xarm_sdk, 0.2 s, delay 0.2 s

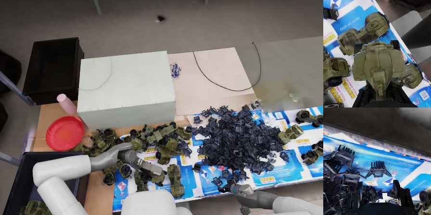R 214 -387 75, 32 15 -94, -42 91 0, 59. L 288 31 189, -19 -39 -90, -90 43 0, 26. Camera 45 -25 1352, 49 -3 -87, -8 -100 -1
right.set_servo_cartesian([214.4, -387.2, 74.7, -179.7, 20.6, -154.8])
right.set_gripper_position(689)
left.set_servo_cartesian([288.3, 30.5, 188.9, 179.8, -25.6, -115.4])
left.set_gripper_position(305)

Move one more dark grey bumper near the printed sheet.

right.set_servo_cartesian([219.1, -384.2, 55.9, -179.8, 20.4, -153.9])
right.set_gripper_position(676)
left.set_servo_cartesian([288.3, 30.5, 188.8, 179.9, -25.6, -115.4])
left.set_gripper_position(0)
